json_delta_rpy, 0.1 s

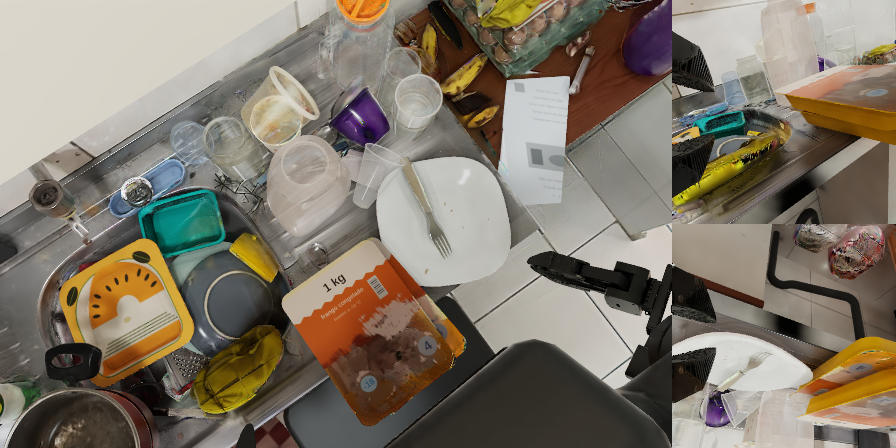R 120 -299 59, 73 44 -53, 45 28 85, 25. L 174 219 121, 77 -53 -36, -17 37 -91, 42. Camera 217 30 970, 15 -11 -98, -57 -82 0

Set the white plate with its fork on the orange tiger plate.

{"left": {"position": {"x": -10.7, "y": -5.5, "z": -0.4}, "rotation": {"roll": -1.2, "pitch": 0.0, "yaw": -3.7}, "grip": 0.60}}
